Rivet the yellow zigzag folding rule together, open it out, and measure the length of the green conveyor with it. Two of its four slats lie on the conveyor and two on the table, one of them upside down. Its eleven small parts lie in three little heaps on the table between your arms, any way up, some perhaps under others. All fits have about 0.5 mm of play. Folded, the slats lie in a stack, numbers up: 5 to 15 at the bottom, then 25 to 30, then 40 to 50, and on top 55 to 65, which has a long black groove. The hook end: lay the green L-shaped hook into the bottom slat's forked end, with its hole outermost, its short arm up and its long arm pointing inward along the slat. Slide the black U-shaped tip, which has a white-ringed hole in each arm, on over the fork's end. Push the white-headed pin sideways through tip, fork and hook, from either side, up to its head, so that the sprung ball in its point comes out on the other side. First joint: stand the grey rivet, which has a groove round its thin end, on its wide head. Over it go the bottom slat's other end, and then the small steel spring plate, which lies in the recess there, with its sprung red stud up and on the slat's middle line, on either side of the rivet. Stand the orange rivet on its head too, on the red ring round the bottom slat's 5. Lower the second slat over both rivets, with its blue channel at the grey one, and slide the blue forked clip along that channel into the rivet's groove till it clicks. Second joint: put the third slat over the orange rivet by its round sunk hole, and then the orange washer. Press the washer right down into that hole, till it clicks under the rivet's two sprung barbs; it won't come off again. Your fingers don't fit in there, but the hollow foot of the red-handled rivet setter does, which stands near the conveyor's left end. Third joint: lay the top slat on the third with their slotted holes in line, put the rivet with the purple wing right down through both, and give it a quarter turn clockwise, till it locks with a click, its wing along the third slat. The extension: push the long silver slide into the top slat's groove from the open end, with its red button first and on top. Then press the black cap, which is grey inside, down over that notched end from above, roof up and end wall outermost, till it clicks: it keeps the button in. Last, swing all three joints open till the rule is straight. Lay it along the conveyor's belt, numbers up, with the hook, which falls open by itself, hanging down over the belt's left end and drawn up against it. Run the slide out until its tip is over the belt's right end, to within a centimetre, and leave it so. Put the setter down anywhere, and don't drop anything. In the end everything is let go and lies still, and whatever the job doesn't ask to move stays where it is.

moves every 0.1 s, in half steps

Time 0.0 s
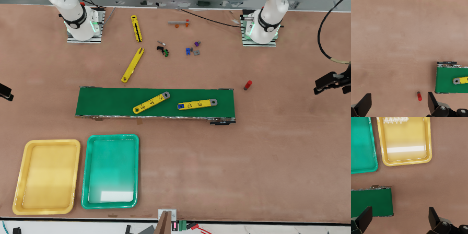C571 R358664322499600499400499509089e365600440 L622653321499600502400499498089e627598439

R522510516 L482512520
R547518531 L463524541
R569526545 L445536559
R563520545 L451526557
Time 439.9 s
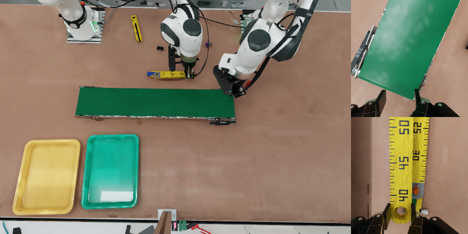C571 R519748394498600503497497600035e431627453 L565725357500600499460500592050e616597447

R506498486492508500490
R506498486492508500490
R506498486492508500490
R506500488494506500490
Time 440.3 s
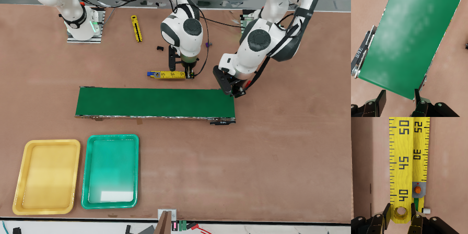C571 R519747393498600501499499600035e431627454 L565725357500600499460500592050e616597447

R504502492496504500490
R502502496
hold
hold
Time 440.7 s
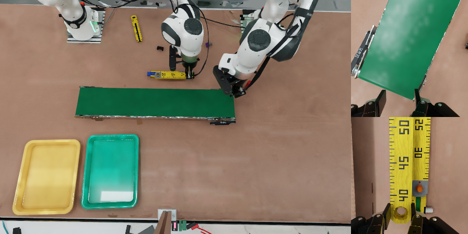C571 R520748392498600500501500600035e432628454 L565725357500600499460500592050e616597447

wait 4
R482500520
R469500535
R465502539
R457500545
R453496547
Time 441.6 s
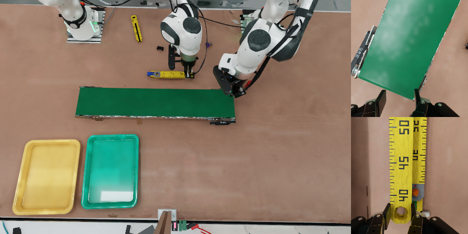C571 R518750395498600499500501600035e431627456 L565725357500600499460500592050e616597447

R451490545
R457488537
R463492531
R468498525
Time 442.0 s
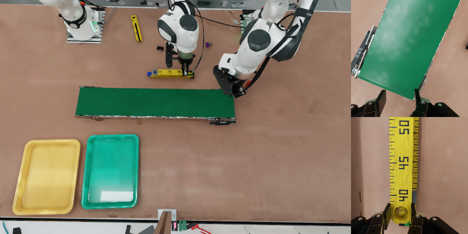C571 R515751398498600499500501600035e430625458 L565725357500600499460500592050e616597447

R472502521
R476506518
R480508518
R482506518
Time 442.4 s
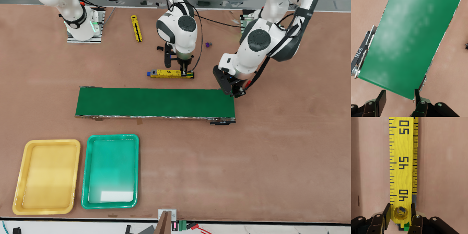C571 R514752398498600499501501600035e430625458 L565725357500600499460500592050e616597447

R486506518
R486506518
R488506518
R488504516
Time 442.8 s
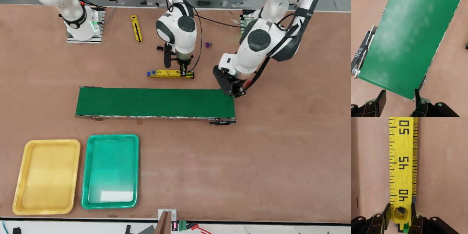C571 R513753398498600499501501600035e430625458 L565725357500600499460500592050e616597447

R490504516
R490502516
R490502516
R490502514
R490498512
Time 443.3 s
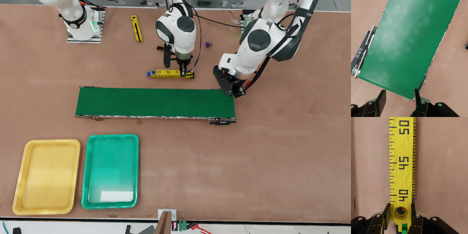C571 R513754399498600499501501600035e430624458 L565725357500600499460500592050e616597447

R492496510
R492496508
R494496506
R498494500
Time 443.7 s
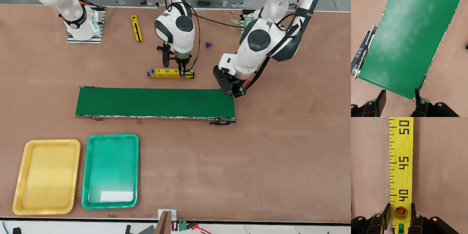C571 R512754401498600500501500600035e429624458 L565725357500600499460500592050e616597447

R502494498
R502494496
R502498496
R500500496
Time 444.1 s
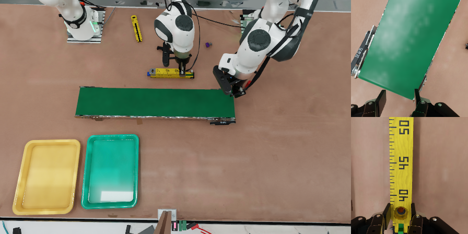C571 R512753401498600500501500600035e428623458 L565725357500600499460500592050e616597447

hold
hold
hold
hold
hold
R502502500
R504502500
R504502500
R504502500
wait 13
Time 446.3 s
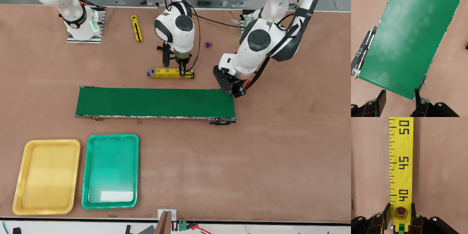C571 R512753400499600500500500600035e429623458 L565725356500600499460500592050e616597447

hold
hold
hold
hold
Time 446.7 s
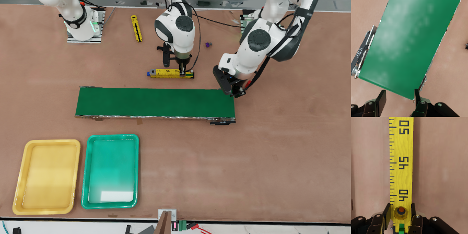C571 R512753400498600500500500600035e429624458 L565725356500600499460500592050e616597447

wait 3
R498504500
R498508500
R498508500
R500506500
R500504500
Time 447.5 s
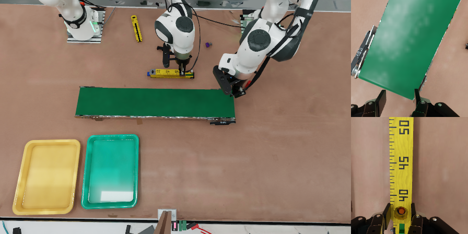C571 R512754400498600500501500600035e429624458 L565725356500600499460500592050e616597447

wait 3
R502506500
R502510500
R502514498
R502516498
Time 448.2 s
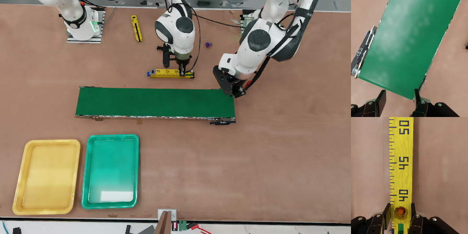C571 R512755401498600501501499600035e429624458 L565725356500600499460500592050e616597447

R502514496
R502508496
R502504496
R502504498
R502504498
R502504498
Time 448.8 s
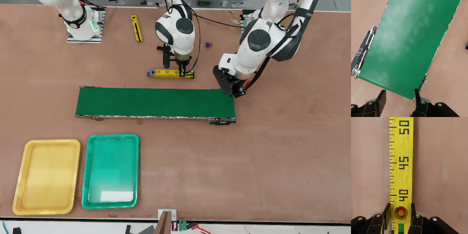C571 R512756400498600500501500600035e430625458 L565725356500600499460500592050e616597447

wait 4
R498502498
R498500500
hold
hold
R498500500500500500514
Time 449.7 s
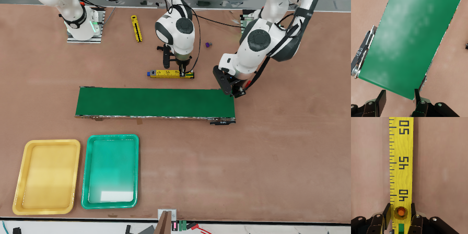C571 R512756400498600500501500600035e430625458 L565725356500600499460500592050e616597447

R498500500500500500513
R498500500500500500513
R498500500500500500507
R496496502
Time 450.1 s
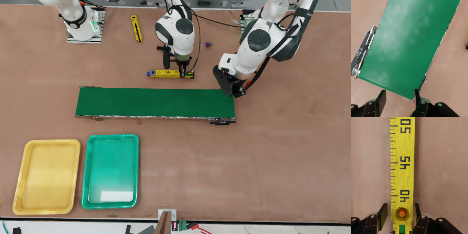C571 R512757400498600499500501600047e430625458 L565725356500600499460500592050e616597447

R498492504
R498492504
R498492504
R498492504
R498492504
R498492504
R498492504
R498492504
R496494504
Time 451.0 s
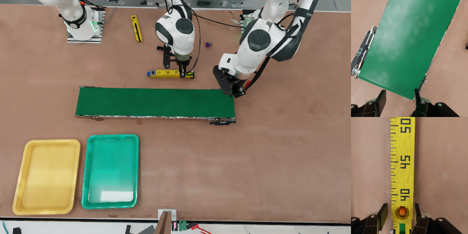C571 R513756400499600499500501600047e430625458 L565725356500600499460500592050e616597447

R494496504
R494500502
R494500502
R496502500
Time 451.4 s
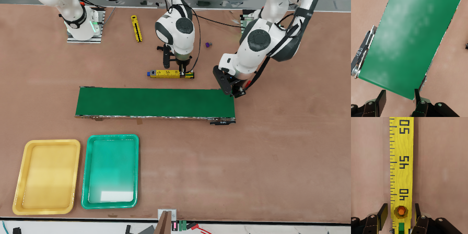C571 R513756400499600500500500600047e430625458 L565725356500600499460500592050e616597447

R496502500
hold
hold
hold
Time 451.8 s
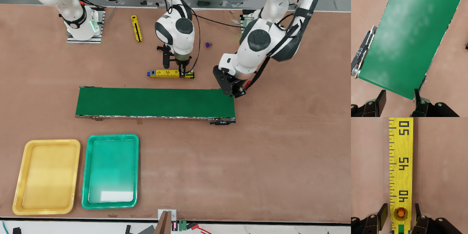C571 R512756400498600500501500600047e430625458 L565725356500600499460500592050e616597447

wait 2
R500478498
R500460498
R498444502
R496434506498498502500
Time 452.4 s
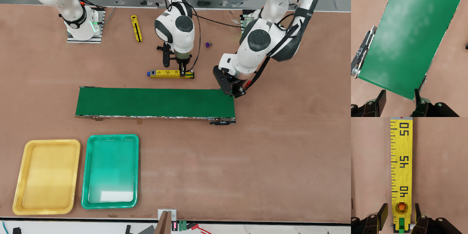C571 R513751401500600501501499600047e428623458 L565725356500600499460500592050e616597447

R493446534498486502485
R487464562496476504485
R485482564494474504486
R481494574494472504500
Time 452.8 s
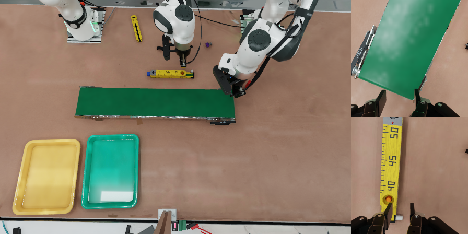C571 R512745409500600503492497600032e424618461 L565725356500600499460500592050e616597447

R483500576494468502500
R485502580492464502500
R488500584492462500500
R490498586492462500500
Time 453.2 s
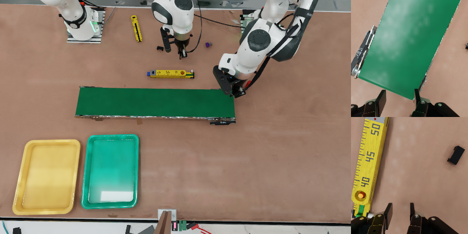C571 R511746423498600502475497597032e421614465 L565725356500600499460500592050e616597447

R490496588494462498500
R490496586494464498500
R490496584494464498500
R490496584492462498500
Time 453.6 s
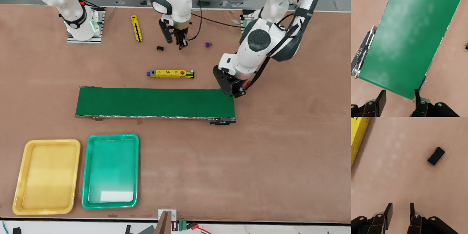C571 R509746438498600502458497591032e417611469 L565725356500600499460500592050e616597447

R492496584492462498500
R492496584494462498500
R494496584494462498500
R495496582494462496500
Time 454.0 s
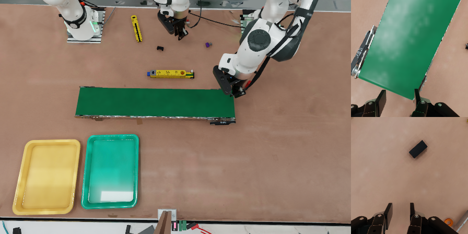C571 R507746454498600502442497581032e414609472 L565725356500600499460500592050e616597447

R495496582494462496500
R496498584494464496500
R496498584494464496500
R498498584494462496500
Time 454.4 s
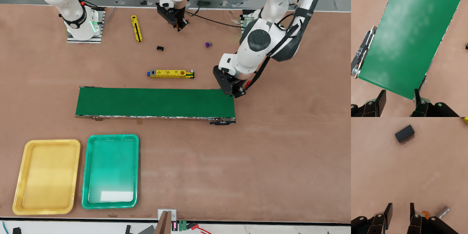C571 R505746466498600502430497571032e412608475 L565725356500600499460500592050e616597447

R497496580494464496500
R501496552494474496500
R503504542494478496500
R505510532494480496500
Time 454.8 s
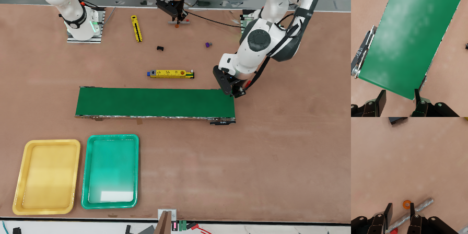C571 R504746479498600502420498559032e411607478 L565725356500600499460500592050e616597447

R505514530494480496500e508506500
R506516526494484496500e510506500
R510522514494488496500
R512524500494494496500
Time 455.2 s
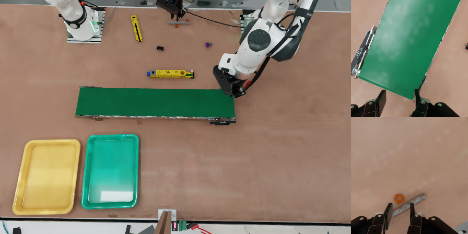C571 R502748485498600501415498553032e411607478 L565725356500600499460500592050e616597447

R514528490494496496500
R516532488494498498500
R518532488494498498500
R520534490494498498500
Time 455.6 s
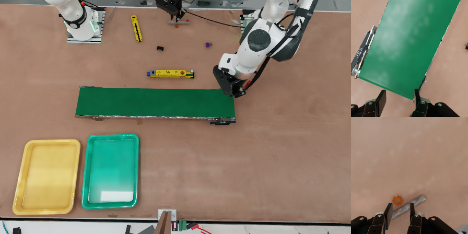C571 R502749485498600501415498553032e412607478 L565725356500600499460500592050e616597447

R522536490494498498500
R522532490494498498500
R522528490496498496500
R524522492496498496500
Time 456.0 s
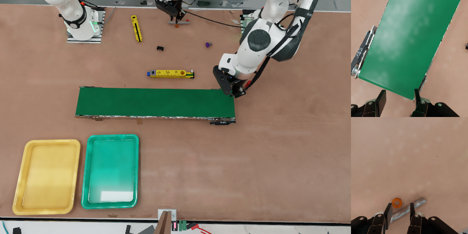C571 R502752484498600500415498553032e413608478 L565725356500600499460500592050e616597447

R524518492
R522518492
R522516492
R520516494
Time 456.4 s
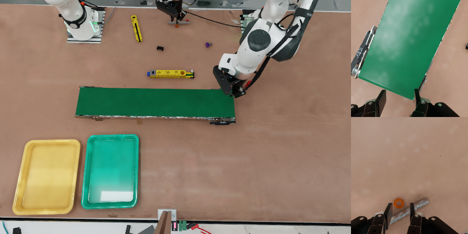C571 R502753484500600500415500552032e414609478 L565725356500600499460500592050e616597447

R516512496
R514508498
R510502500
R506498502
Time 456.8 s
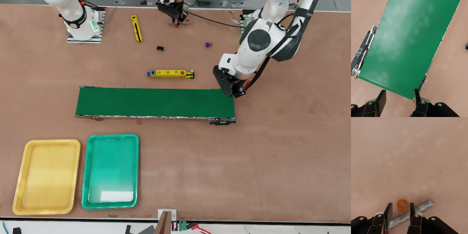C571 R504754483500600499414501551032e416610478 L565725356500600499460500592050e616597447

R502496502
R498496500
R496496500
R494498500
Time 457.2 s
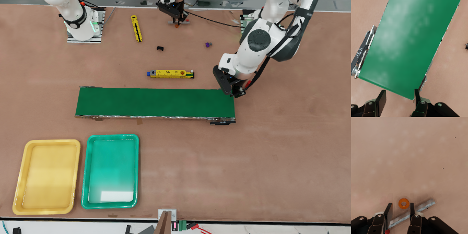C571 R505754483500600499414501552032e416610479 L565725356500600499460500592050e616597447

R494498500
R494498500
R494498500
R494498500
R494498500
R496498500
R496498500
R498496500
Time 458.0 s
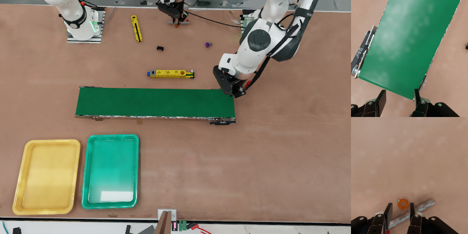C571 R504754483500600499415501552032e416610479 L565725356500600499460500592050e616597447

R498496500
R498496500
R498496500
R498496500
R498496500
R498504500
R498510500
R498514500
R498520500
R498526500
R500530500
R502528500
R504526500
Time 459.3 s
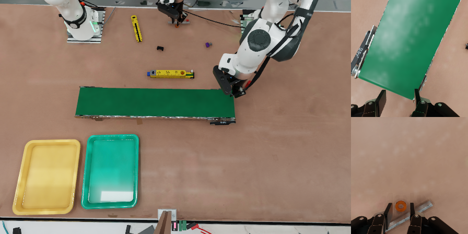C571 R503755483499600499415500552032e416611479 L565725356500600499460500592050e616597447

R506524500
R508522500
R508520500
R508520500
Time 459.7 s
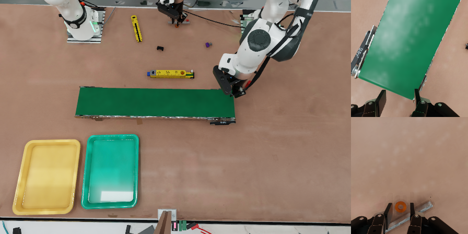C571 R503756483499600498415500552032e417611479 L565725356500600499460500592050e616597447

R508518500
R506514500
R504508502
R504500502
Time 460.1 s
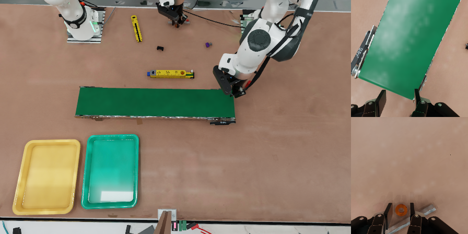C571 R504759483500600498415501552032e418612479 L565725356500600499460500592050e616597447

R504496504
R504494504
R504494504
R504494502
R502496502
hold
